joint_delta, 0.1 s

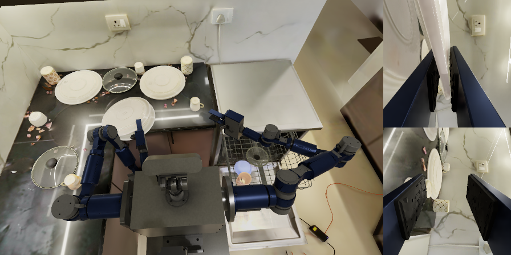R joints -27 24 12 -127 1 13 -16, 461 -178 140, 66 74 -14, 9 10 99, 40. L joints -6 95 65 -120 -17 126 111, 487 225 70, 98 17 11, -10 -9 99, 8. Camera -167 -45 1032, 53 -2 -85, -6 -100 -1

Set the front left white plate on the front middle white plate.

R500500500500500500500501 L497497496493501492500492
